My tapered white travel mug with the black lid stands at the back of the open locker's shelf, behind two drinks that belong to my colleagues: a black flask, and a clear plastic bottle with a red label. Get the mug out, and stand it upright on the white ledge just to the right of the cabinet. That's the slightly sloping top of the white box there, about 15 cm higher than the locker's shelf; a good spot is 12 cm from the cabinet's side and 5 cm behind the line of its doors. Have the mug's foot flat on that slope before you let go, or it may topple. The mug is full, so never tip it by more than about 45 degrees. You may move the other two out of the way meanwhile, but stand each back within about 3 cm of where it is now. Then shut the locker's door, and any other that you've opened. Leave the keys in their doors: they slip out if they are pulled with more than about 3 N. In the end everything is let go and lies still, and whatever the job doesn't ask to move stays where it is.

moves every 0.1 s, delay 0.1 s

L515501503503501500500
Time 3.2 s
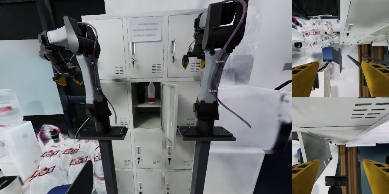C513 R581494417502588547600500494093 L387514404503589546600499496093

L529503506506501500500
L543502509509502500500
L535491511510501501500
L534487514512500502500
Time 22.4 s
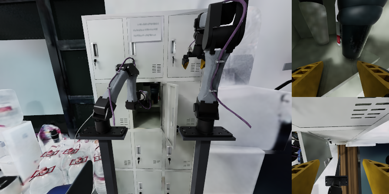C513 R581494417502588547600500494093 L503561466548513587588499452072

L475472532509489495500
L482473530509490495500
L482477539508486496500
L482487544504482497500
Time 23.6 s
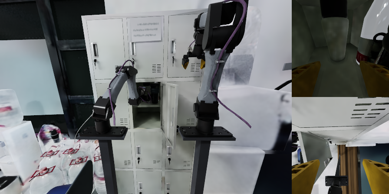C513 R581494417502588547600500494093 L500554490531503595595501469089

L496505518498495499500
L496504516498495499500
L496503516499495498500
L496503516499495498500
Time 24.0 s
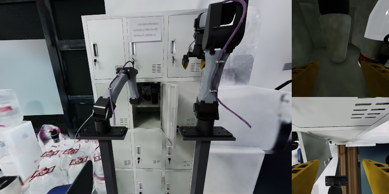C513 R581494417502588547600500494093 L501554493531503595595501469090

L496504515499495498500
L496503513499495498500
L495502510499495498500
L494502508499495498500
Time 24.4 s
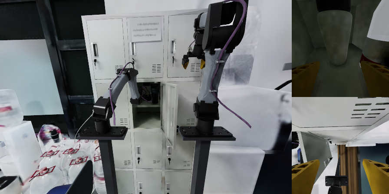C513 R581494417502588547600500494093 L502555496530504595595501470090

L494501507499495498500
L494501507500496498500
L494500507500496498500
L495500506500496498500
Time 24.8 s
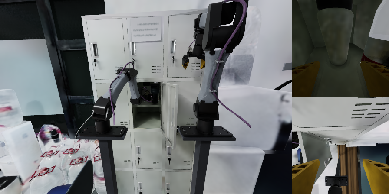C513 R581494417502588547600500494093 L501555496529504596596501471090

L495500503500497499500
L497500502
L498501501
hold
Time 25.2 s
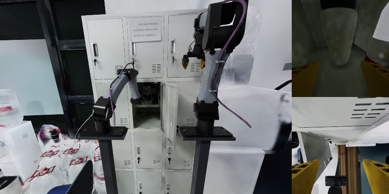C513 R581494417502588547600500494093 L500555497527504596596500473090

hold
hold
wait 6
L503498510500501500500
L505496520501503500500
